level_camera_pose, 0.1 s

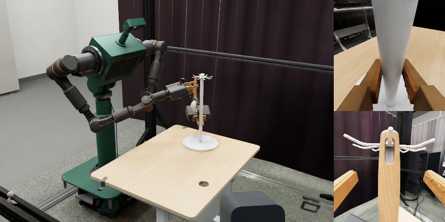R 150 485 1757, 95 -27 18, 18 -3 -98, 72. L 197 728 1777, 7 31 -95, -100 1 -7, 19. Camera 857, 0 34 94, 100 0 0
R537621689595473518518497402072 L549682694507531405400501493019

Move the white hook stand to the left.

R537621689595473518518497402045 L549682694507530405400501493000
